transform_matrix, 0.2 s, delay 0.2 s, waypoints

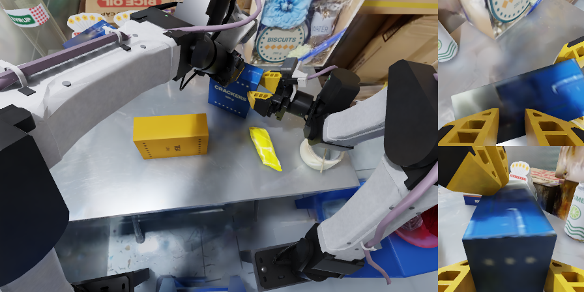R 396 -195 110, 58 81 -8, 81 -58 0, 46. L 424 -127 160, 44 -55 -71, -77 -63 1, 19. Camera 59 -8 551, 40 -15 -91, -16 -98 9
right matrix: 0.048 0.811 0.583 0.396 0.063 -0.584 0.809 -0.195 0.997 -0.002 -0.079 0.110; gripper: 0.046
left matrix: 0.456 -0.773 0.441 0.424 -0.546 -0.635 -0.547 -0.127 0.702 0.008 -0.712 0.160; gripper: 0.019

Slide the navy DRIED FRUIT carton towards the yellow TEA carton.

right matrix: 0.049 0.810 0.584 0.395 0.058 -0.586 0.808 -0.195 0.997 -0.006 -0.076 0.110; gripper: 0.036
left matrix: 0.460 -0.767 0.448 0.419 -0.541 -0.642 -0.544 -0.103 0.705 0.008 -0.710 0.195; gripper: 0.062
